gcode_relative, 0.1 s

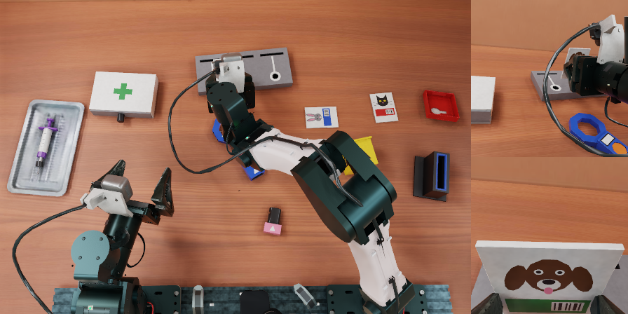R 491 53 88, 93 12 -35, 12 -99 -1, 53. L 237 205 179, 96 -25 -8, -23 -95 21, 96. Camera 22 29 897, 32 1 -95, -1 -100 -1

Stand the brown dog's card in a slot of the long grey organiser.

T1 G91 G1 X0.0 Y0.0 Z0.0 A-0.1 B0.0 C0.0 S47.6
